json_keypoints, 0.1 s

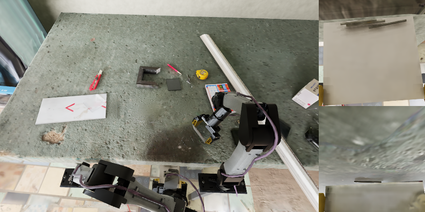R 223 -228 38, -31 44 -85, -84 -54 3, 90. L -6 -69 7, 65 -6 -76, -6 -100 2, 90. Camera -125 -12 835, 53 0 -84, 3 -100 2
{"right": {"points": [259.6, -280.4, 139.4, 269.0, -198.4, 36.3, 176.4, -257.7, 39.4]}, "left": {"points": [-84.0, -62.9, 98.1, -9.3, -124.5, 8.3, -2.3, -14.5, 6.4]}}

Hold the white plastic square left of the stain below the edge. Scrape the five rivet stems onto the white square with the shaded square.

{"right": {"points": [258.4, -279.9, 133.3, 259.7, -199.9, 32.0, 179.7, -251.8, 34.8]}, "left": {"points": [-81.8, -76.7, 87.4, -7.0, -128.0, -4.6, -0.8, -32.7, -3.0]}}
